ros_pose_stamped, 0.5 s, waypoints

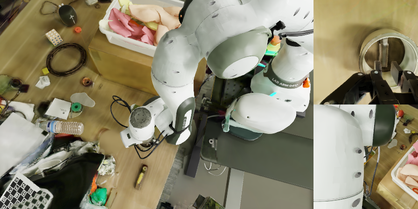R 416 313 41, -1 -1 -100, -100 2 1, 22. Camera 293 519 1033, 12 -37 -92, -95 -31 0
pose: {position: {x: 0.4161, y: 0.3129, z: 0.0415}, orientation: {x: 0.700, y: -0.714, z: 0.001, w: 0.005}}
gripper: {position: 0.0222}

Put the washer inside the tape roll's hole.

pose: {position: {x: 0.3811, y: 0.3123, z: 0.2191}, orientation: {x: 0.665, y: -0.741, z: 0.050, w: 0.071}}
gripper: {position: 0.0229}
